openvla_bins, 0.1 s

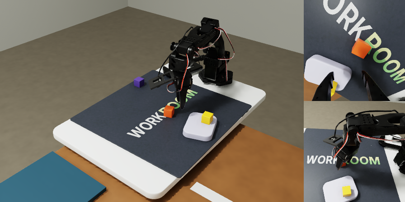R 80 -1 1018, -3 87 50, -12 -50 86, 39. Camera 606, 0 -84 -54

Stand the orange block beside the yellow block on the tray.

126 129 130 130 140 134 83
